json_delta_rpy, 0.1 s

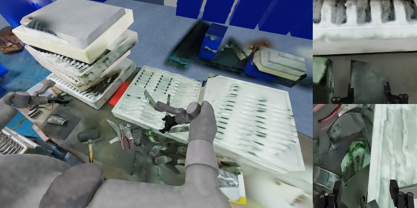R 323 -447 198, 12 55 -83, 97 -26 -3, 66. L 573 290 68, 54 -30 -79, -48 -88 1, 40. Camera 30 -406 888, 53 0 -85, 1 -100 1

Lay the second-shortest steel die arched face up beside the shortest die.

{"right": {"position": {"x": 0.1, "y": -16.6, "z": -3.1}, "rotation": {"roll": -3.8, "pitch": -0.7, "yaw": 2.8}, "grip": 0.83}, "left": {"position": {"x": 0.0, "y": -0.2, "z": -0.4}, "grip": 0.00}}
